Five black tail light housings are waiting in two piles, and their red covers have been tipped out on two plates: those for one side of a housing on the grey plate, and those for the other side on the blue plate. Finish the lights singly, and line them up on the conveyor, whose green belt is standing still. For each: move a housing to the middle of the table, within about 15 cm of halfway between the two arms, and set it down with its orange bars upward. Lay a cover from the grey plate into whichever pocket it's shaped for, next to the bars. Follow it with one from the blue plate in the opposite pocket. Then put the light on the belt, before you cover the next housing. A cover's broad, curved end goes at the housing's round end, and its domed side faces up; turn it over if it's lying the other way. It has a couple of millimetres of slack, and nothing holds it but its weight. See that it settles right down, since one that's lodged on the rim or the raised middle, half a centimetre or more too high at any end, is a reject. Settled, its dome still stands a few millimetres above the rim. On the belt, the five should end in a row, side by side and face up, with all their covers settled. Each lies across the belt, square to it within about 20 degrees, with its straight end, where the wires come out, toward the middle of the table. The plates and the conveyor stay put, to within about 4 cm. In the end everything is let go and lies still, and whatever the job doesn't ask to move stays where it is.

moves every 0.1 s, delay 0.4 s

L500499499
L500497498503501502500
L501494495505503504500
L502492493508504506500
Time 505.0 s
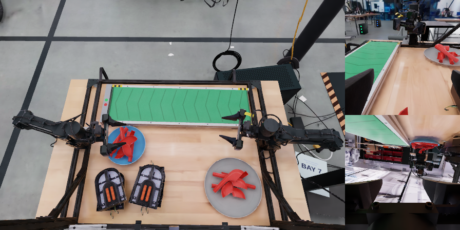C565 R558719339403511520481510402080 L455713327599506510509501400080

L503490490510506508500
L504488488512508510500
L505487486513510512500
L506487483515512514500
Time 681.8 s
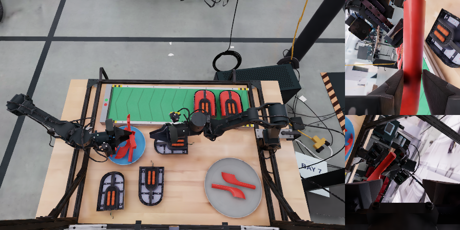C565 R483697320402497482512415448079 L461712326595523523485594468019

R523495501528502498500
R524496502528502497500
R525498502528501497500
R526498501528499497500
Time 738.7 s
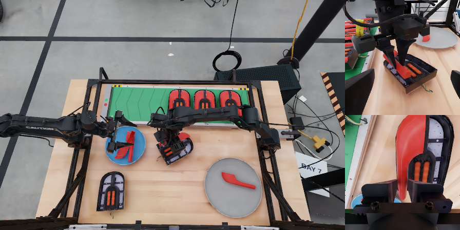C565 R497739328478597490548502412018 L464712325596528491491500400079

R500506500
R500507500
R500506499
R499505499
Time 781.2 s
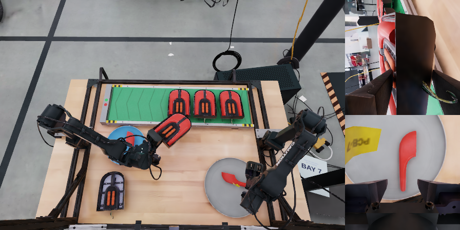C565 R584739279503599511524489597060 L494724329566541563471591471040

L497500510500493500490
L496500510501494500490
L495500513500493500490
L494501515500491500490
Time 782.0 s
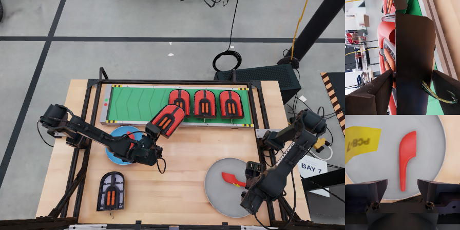C565 R584739279503599511524489597060 L490724338551541575478591465040

L494500515500491500490
L494500515500491500490
L496499510500494500490
L496500510500494500490
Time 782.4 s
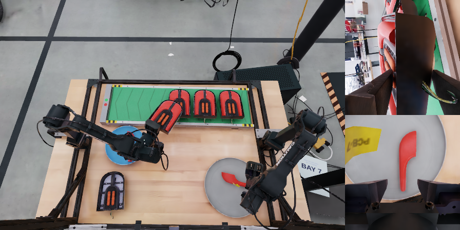C565 R584739279503599511524489597060 L489724343544541580481591463040

L496500512500493500490
L495500515500491500490
L494500515500491500490
L496500510500494500490
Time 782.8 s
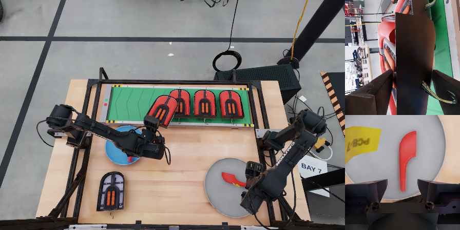C565 R584739279503599511524489597060 L487724347536541584485591462040

L496500510500494500490
L495500512500492500490
L494500515500491500490
L494501515501491500490
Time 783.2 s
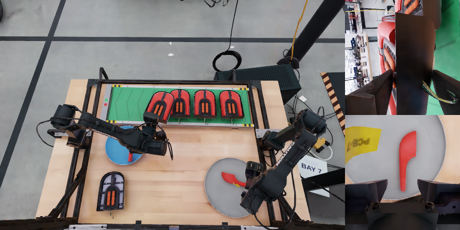C565 R584739279503599511524489597060 L485724353526542587490591460040

L497499510501494500490
L497504508500495501490
L497509508500495500490
L496512510500494500490
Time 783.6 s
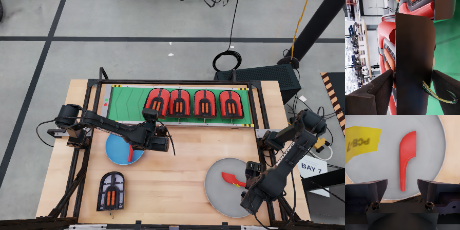C565 R584739279503599511524489597060 L483724358516542589494591459040

L496512509500494500490
L497511509500495500490
L497511509500495500490
L497509508500495500490
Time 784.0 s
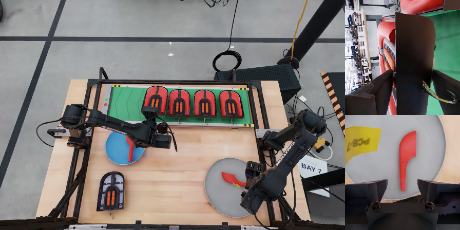C565 R584739279503599511524489597060 L481727361510542590497591459040

L498511504
L500513501
L501511500
L501511500
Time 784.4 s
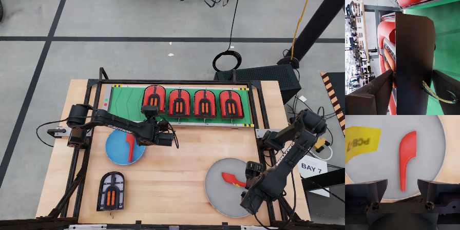C565 R584739279503599511524489597060 L480731365503542591501591458040

L500513500
L500511500
L500507501
L500505501
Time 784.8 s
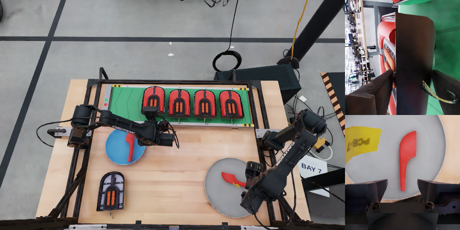C565 R584739279503599511524489597060 L480735365502542591501591458040

L499505500
L499506500
L500504500500500501514
L500502501500500501512
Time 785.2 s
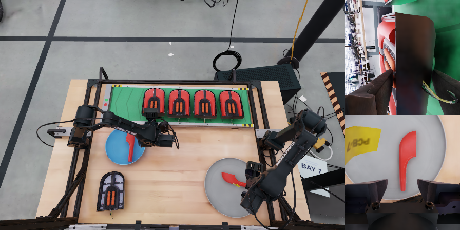C565 R584739279503599511524489597060 L480739365502542591501591458040

L500501501500500500510
hold
hold
hold
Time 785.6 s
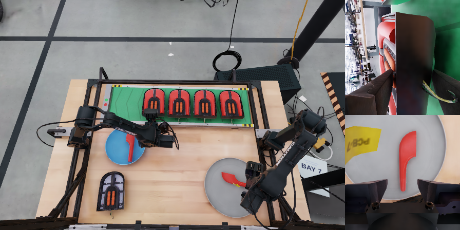C565 R584739279503599511524489597060 L480740365502541591501591459050

L500498494
L499495489
L499495488
L499496489
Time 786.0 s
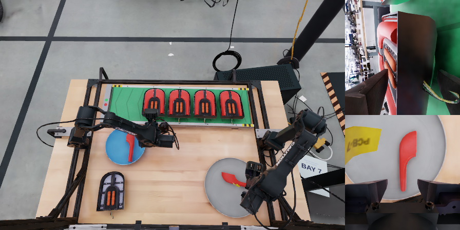C565 R584739279503599511524489597060 L480740365502541591501591459050

L499496488
L500495489
L499485495
L499475499
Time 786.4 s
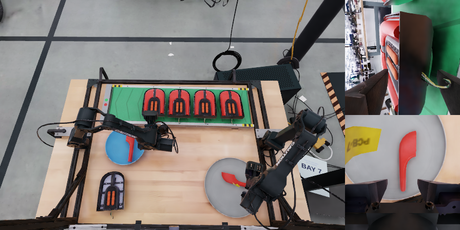C565 R584739279503599511524489597060 L480738361503541591501591459050

L500469500500500500520
L499470500500500501520
L499482500500500500513
L499494500
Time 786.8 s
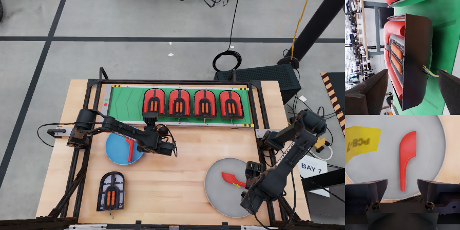C565 R584739279503599511524489597060 L480732358503541591501591459050

hold
hold
hold
L501501497498501501500
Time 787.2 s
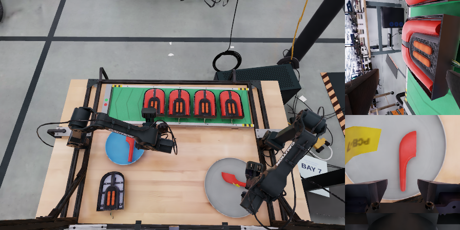C565 R584739279503599511524489597060 L480724358502541591500591459070

L500504488495504503500
L501509474491508506500
L499514461487512509500
L497517449484516512500
L494518440482520514500
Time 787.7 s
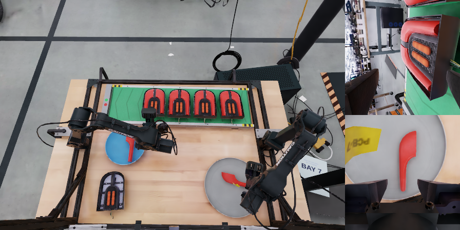C565 R584739279503599511524489597060 L480725356503543590498590457070

L489519431480524516500
L482519425478527518500
L474517421478530519500
L467515420478532519500
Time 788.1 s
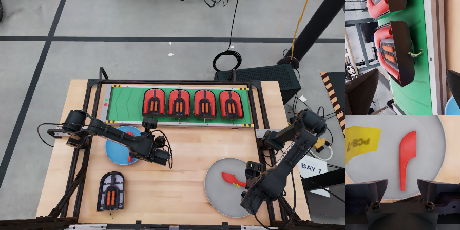C565 R584739279503599511524489597060 L478731337513562577475577442070

L460512422479534519500
L455508428480534519500
L451505435482533517500
L450502443484530516500
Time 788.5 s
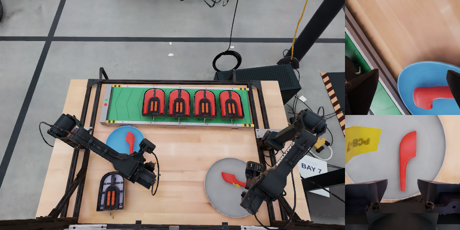C565 R584739279503599511524489597060 L469737306519586548434547441070

L453499453486527514500
L459498464488522511500
L469498475491516508500
L481498486495510505500
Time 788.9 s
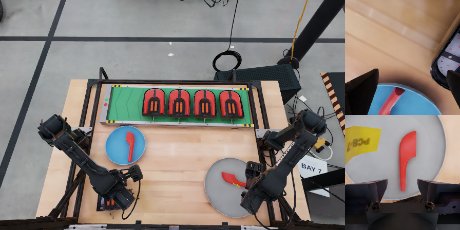C565 R584739279503599511524489597060 L450740279510598517406515470070

L493499495498504502500
hold
hold
hold
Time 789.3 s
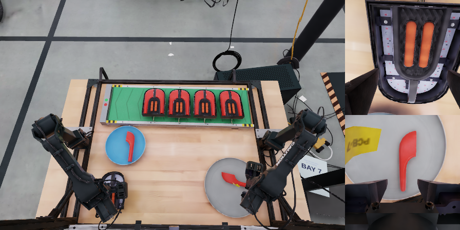C565 R584739279503599511524489597060 L437739268500600502400500492070

hold
L500507500
L500512500498500500500
L500515500
L500514500498499500500
L500510499
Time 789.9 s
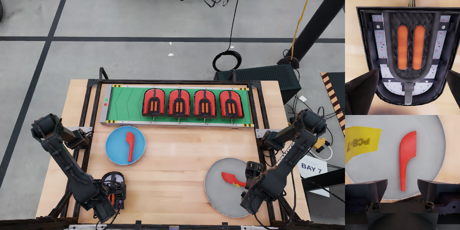C565 R584739279503599511524489597060 L436739268500600502400500493070

L500509500
L501508500
L500509500
L500506500
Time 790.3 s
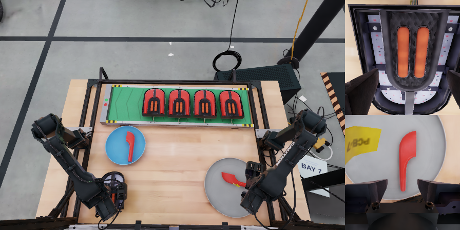C565 R584739279503599511524489597060 L436745269500600500400500492070

L500504500
L500503500
L500504500
L500503500500500501460
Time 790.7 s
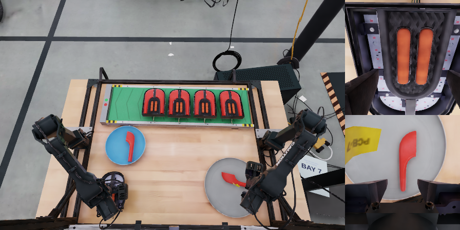C565 R584739279503599511524489597060 L437748269500600500400500492070

L500501500500500500460
L500500500500500500460
L500500500500500500460
L500500500500500500460
